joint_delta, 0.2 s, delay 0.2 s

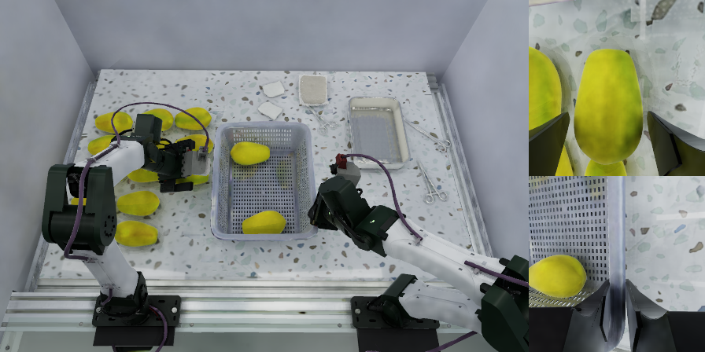R joints 44 63 33 -19 15 44, 222 -119 96, 65 26 -71, 2 -94 -33, 14. L joints -3 100 59 -31 31 87, 359 226 43, 25 -53 -81, -96 0 -29, 78. Camera -159 7 962, 49 0 -87, 1 -100 0

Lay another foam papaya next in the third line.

R500500500500500500486 L493457518443493493501
